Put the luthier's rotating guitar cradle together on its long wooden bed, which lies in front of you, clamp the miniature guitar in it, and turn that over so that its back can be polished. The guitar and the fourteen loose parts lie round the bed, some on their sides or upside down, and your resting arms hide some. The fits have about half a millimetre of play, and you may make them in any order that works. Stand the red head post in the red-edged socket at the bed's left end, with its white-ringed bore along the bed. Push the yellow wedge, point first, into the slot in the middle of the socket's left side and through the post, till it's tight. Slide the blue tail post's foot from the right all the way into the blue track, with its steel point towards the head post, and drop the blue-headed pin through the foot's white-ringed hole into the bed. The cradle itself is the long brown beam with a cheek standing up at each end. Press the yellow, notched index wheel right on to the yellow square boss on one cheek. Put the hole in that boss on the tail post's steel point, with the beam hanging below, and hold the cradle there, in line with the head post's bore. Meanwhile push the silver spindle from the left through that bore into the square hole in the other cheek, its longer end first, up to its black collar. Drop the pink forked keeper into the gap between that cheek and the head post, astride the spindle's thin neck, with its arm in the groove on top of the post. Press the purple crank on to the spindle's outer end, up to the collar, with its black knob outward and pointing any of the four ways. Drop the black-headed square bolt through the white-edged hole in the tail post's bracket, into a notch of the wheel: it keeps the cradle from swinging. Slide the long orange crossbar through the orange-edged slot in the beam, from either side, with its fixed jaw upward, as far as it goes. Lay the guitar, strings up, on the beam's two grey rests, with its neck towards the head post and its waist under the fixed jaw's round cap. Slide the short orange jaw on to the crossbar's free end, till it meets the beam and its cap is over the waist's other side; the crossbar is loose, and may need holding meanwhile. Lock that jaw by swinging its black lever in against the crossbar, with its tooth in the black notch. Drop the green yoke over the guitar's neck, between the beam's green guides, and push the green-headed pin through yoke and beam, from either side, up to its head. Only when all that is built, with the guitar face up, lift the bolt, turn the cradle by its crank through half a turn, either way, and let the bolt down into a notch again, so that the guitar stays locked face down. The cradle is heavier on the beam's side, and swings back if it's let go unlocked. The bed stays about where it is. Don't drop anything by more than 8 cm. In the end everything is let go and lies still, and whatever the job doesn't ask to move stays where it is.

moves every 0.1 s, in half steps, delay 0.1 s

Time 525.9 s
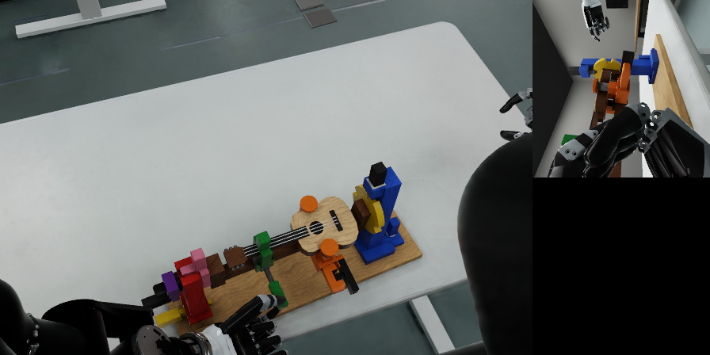C554 R588661396402505519518480596033e654619307 L504692338561494579506600504014e433608295

L494498511
L494498513
L493498515
L494498511
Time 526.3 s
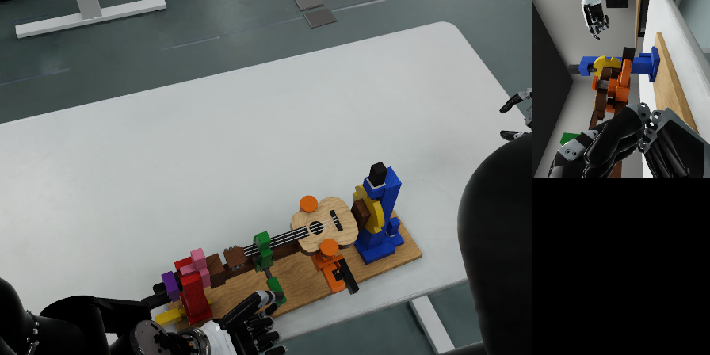C554 R588661396402505519518480596033e654619307 L504692339561494579506600504014e433608295

L494498511
L494498513
L493498515
L494498513
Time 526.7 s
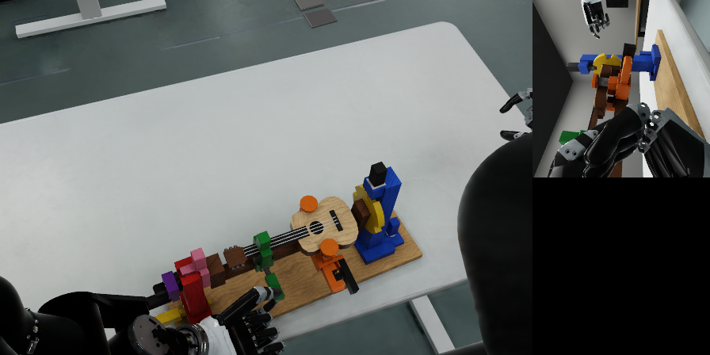C554 R588661396402505519518480596033e654619307 L503692340561494579506600504014e433608295

L495498509
L496500505
L497500503
L497500503
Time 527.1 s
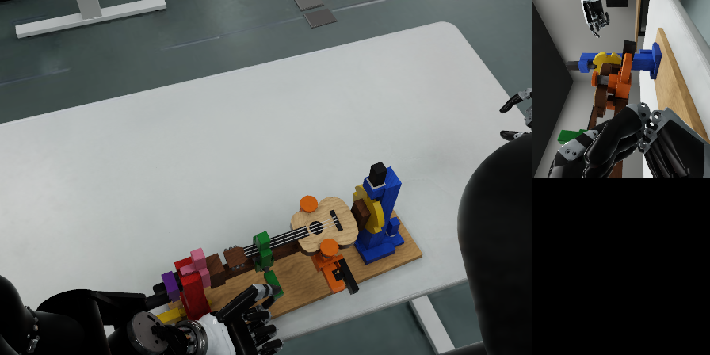C554 R588661396402505519518480596033e654619307 L503692341561493579505600504014e433608295

L497500503
L499500504
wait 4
L499498504
L496498507
L496498507
L498498506
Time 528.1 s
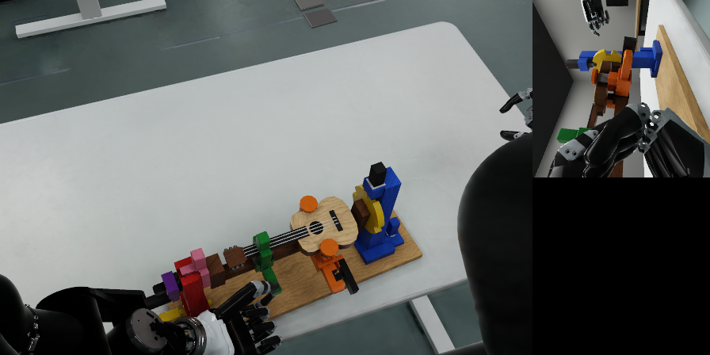C554 R588661396402505519518480596033e654619307 L502692343560493579505600504014e433607295

hold
hold
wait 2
L499498502
hold
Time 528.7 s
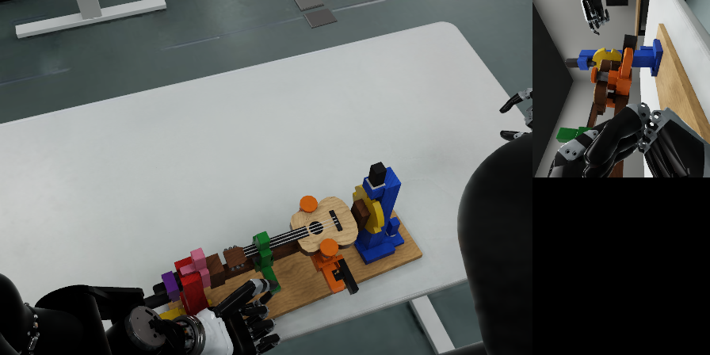C554 R588661396402505519518480596033e654619307 L502692343560494579505600504014e433607295

hold
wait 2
R500500500499502502505 L499500502500500500532
R500500500499502502505 L499500502500500500532
L499500502500500500520
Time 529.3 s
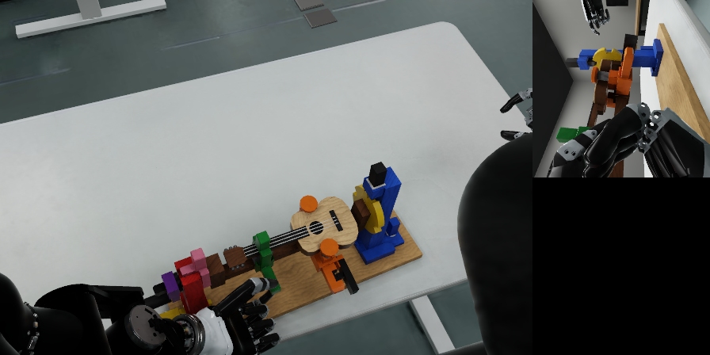C554 R588661396402505519518480596034e654619307 L502691343560493579505600504025e433607295

L501502498500500500506
hold
L501502496
hold
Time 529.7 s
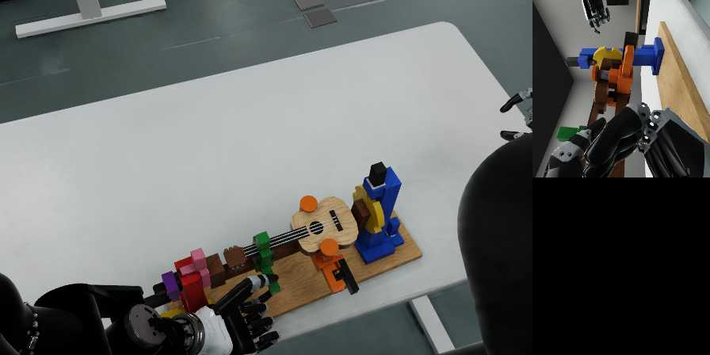C554 R588661396402504520518480596034e654619307 L501691343560493580505600505036e433607295

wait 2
R490500497499496497500 L493504489
R479500493497492497500 L485506481
R473498492497490497500 L479506481
R476498490497492497500 L480506483
R476498490496492499500 L478504483500496500500
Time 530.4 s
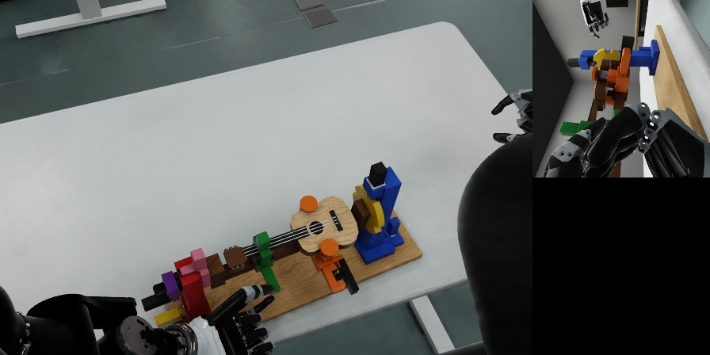C554 R585661395401507515514482597034e654619308 L499693340561493579505600505036e431607293

R474498490497490497500 L476500484500494500500
R474498490497490497500 L474500483502494501500
R474496490496490499500 L473500485502494501500
R475498488497490497500 L474500483500492500500
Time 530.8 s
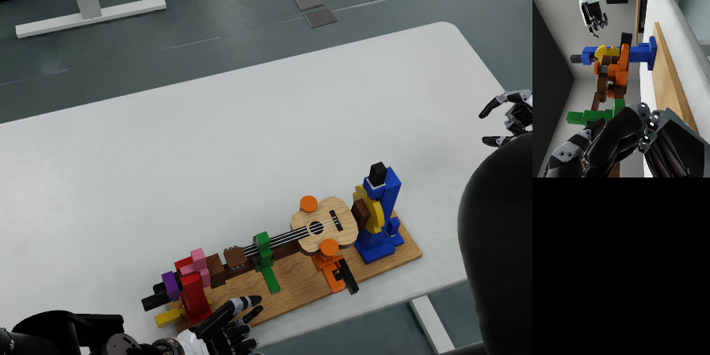C554 R579661393401509509507484598034e653619309 L495693336559493581505600505036e429607290

R475498488499490497500 L474498483502494501500
R482498492 L482498490
R482498492499494497500 L480494496502494501500
R478498489497492497500 L476488497502492501500
